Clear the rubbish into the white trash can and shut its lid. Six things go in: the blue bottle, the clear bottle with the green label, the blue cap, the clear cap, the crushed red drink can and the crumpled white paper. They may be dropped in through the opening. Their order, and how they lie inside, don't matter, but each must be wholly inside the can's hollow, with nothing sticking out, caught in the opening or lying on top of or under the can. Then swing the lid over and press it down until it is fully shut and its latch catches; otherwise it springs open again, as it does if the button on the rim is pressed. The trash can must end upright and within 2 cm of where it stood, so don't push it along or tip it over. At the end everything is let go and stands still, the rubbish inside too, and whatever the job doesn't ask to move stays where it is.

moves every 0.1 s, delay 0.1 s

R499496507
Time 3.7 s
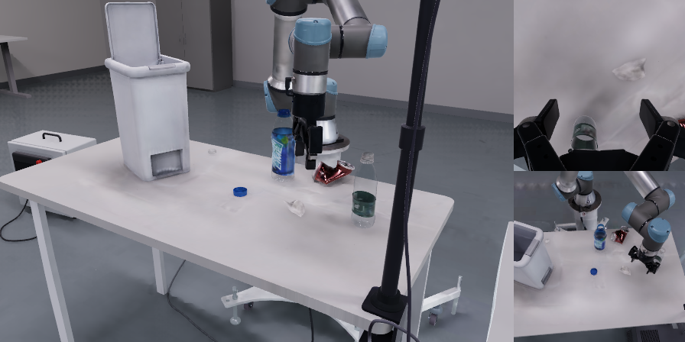C523 R529600493498600498518499402086

R497484525500501500500
R493469551500503500500
R490458575500505500500
R488457592500505499500
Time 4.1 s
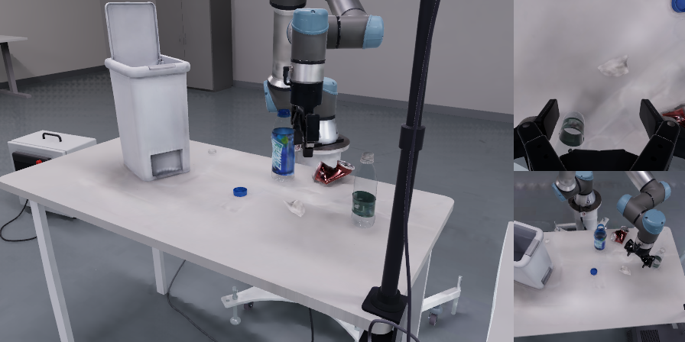C523 R528594504498600499516499401086

R489463602500505499500
R491472603500505499500
R493483594500505500500
R495491576500504500500
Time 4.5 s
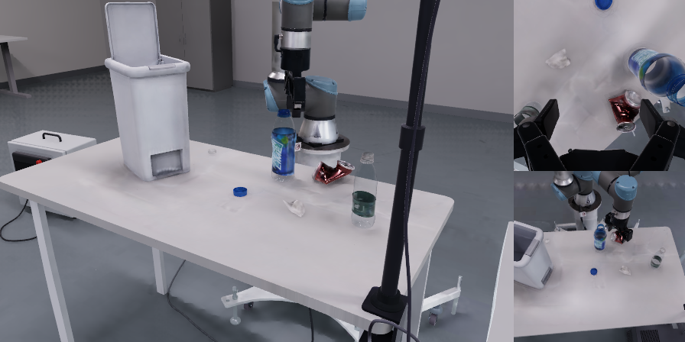C523 R524582540499600499510499400086

R496497549
R498499522
R499500505
hold
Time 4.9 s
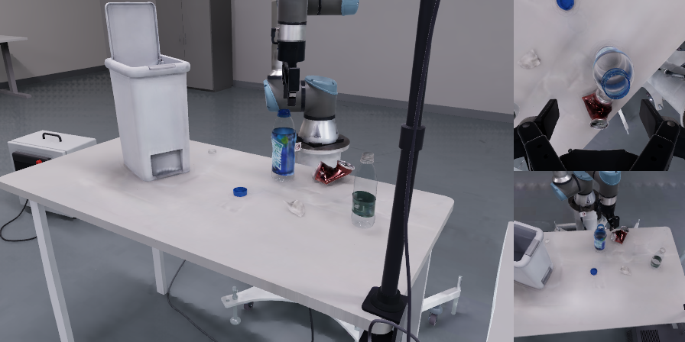C523 R523580556499600499507499400086

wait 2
R496504506500503500500
R490511516501508499500
R488514520501510499500
R492509512501507499500
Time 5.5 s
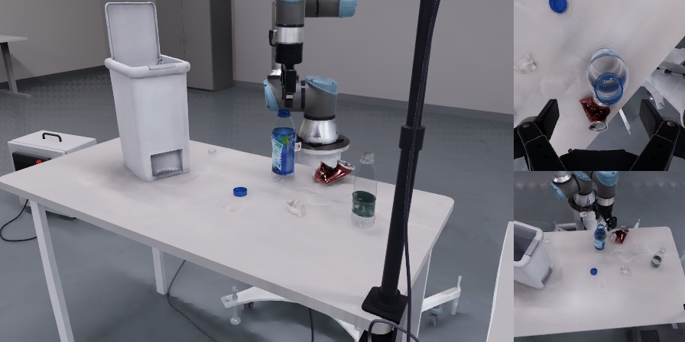C523 R521583560499600500502500400086

R498503503
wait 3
R500502500
R500505500
R500507500
